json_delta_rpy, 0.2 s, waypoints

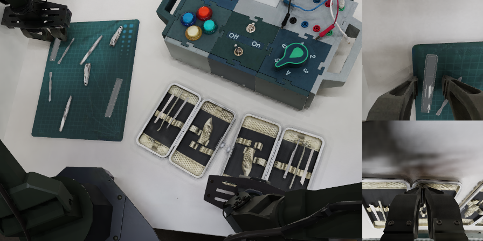R 74 -1 16, 29 1 -96, 22 97 8, 0. L 415 455 14, 1 0 -100, -6 -100 0, 28. Camera -4 -1 712, 28 19 -94, 5 -98 -18

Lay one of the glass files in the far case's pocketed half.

{"right": {"position": {"x": 0.8, "y": -3.4, "z": -3.0}, "rotation": {"roll": -0.6, "pitch": 0.2, "yaw": -0.3}}, "left": {"position": {"x": -2.0, "y": -0.8, "z": -1.9}, "rotation": {"roll": -0.1, "pitch": 0.2, "yaw": -0.1}, "grip": 0.41}}
